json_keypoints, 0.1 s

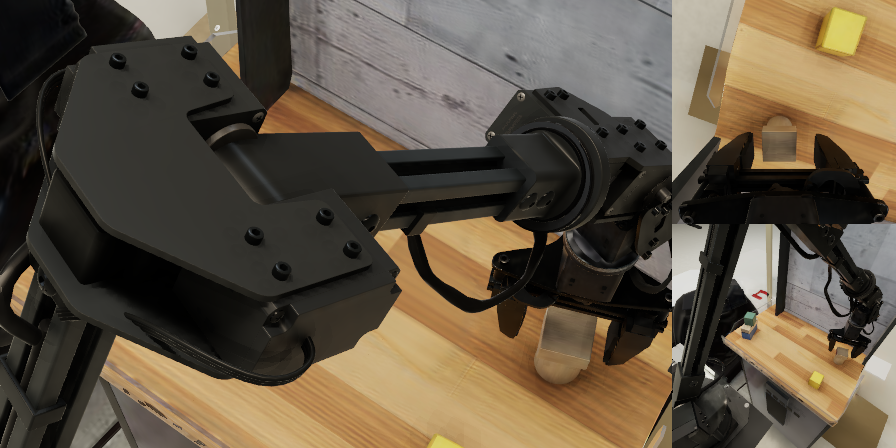R 327 -142 58, -2 1 -100, -28 96 1, 51. Camera 17 -176 640, 44 27 -86, 53 -85 0
{"arm": {"points": [328.9, -143.1, 178.0, 336.6, -176.5, 57.6, 316.9, -108.4, 58.4]}}

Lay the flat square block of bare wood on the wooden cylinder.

{"arm": {"points": [327.8, -143.0, 212.5, 339.5, -178.5, 92.9, 319.6, -109.7, 92.0]}}
